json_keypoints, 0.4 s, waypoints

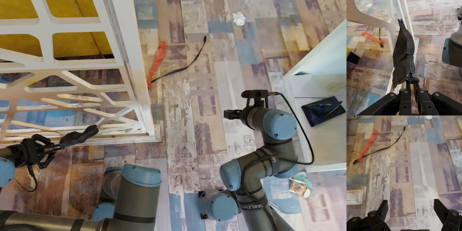R 370 -318 350, 46 -2 -89, -3 -100 1, 88. L 281 406 293, 32 -51 -80, -94 -23 -23, 10. Camera 103 -1 1144, 32 -6 -95, -7 -100 4
{"right": {"points": [314.8, -315.5, 456.8, 371.3, -264.7, 349.4, 367.8, -372.2, 350.6]}, "left": {"points": [243.0, 467.6, 388.7, 267.4, 402.5, 289.8, 295.6, 409.4, 296.7]}}

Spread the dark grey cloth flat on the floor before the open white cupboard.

{"left": {"points": [243.0, 468.1, 388.8, 269.7, 403.0, 291.1, 288.7, 407.8, 295.2]}}
